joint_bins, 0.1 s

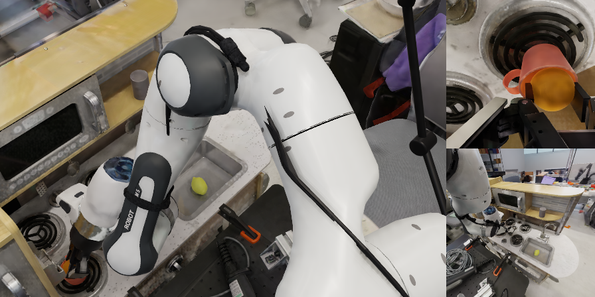R joints -18 59 21 -122 -35 192 -28, 545 181 72, 23 39 -89, -83 56 4, 41. Camera -49 306 1073, 46 -46 -76, -71 -71 0

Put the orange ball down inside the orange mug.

128 128 128 128 127 128 128 1
